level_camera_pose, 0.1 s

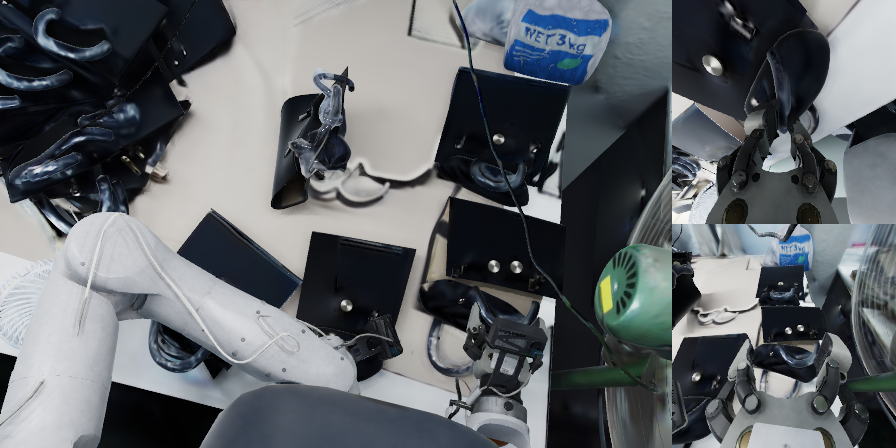R 267 819 125, 24 30 92, 97 0 -26, 89. L -3 967 63, 4 98 17, 34 15 -93, 10. Camera 1028, 0 95 32, 100 0 0
R567705281524530592597500474089 L499742266504598517534515407010

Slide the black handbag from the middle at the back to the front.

R567705281524530592597500474090 L497743261504599516532514406000
